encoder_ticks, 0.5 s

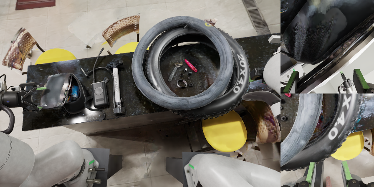R joints -12 -38 -11 -153 -4 124 -17, 356 -452 295, 17 0 -99, -1 -100 0, 44. L joints 31 16 27 -137 -46 91 21, 302 469 134, 24 -87 -43, 85 -2 52, 85. Camera 67 -5 907, 33 3 -94, 4 -100 -1
1910,1614,1921,309,2000,3463,1855,44,2406,2230,2355,494,1526,3080,2281,85

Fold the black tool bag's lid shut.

1910,1614,1921,309,2000,3463,1855,44,2486,2279,2375,656,1598,2959,2299,85
